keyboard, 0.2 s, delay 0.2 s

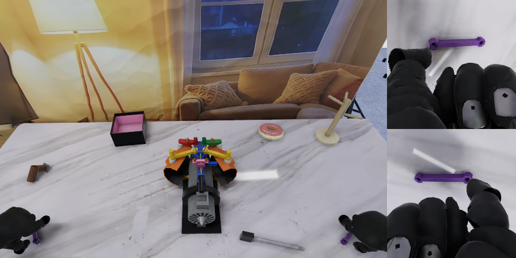R 432 654 237, 0 100 0, -11 0 -99, 27, tips -57 -111 191, -45 -148 200, -50 -116 104, -25 -109 113, -14 -106 108. L -469 652 246, 1 100 1, 16 -1 99, 27, tips -20 119 208, -8 144 208, -23 116 122, -2 109 119, 11 106 111. Camera 703, -1 70 71, 100 2 0

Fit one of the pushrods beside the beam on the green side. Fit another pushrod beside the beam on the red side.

R> z2 L> d1 w1 z3
